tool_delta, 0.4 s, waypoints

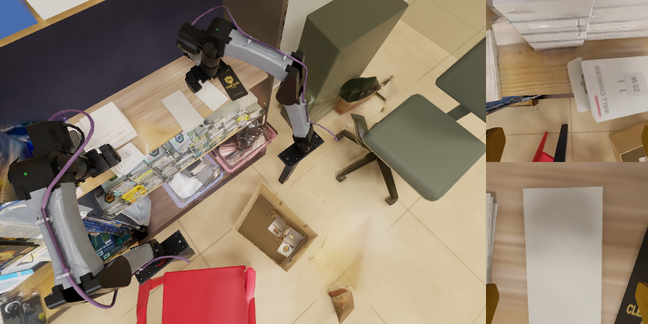R -138 663 574, -27 94 22, 71 4 70, 93. L -428 610 218, -27 90 35, 81 2 59, 93. Camera 1425, 0 93 36, 100 0 0

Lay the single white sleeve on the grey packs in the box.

R471498559492476497500
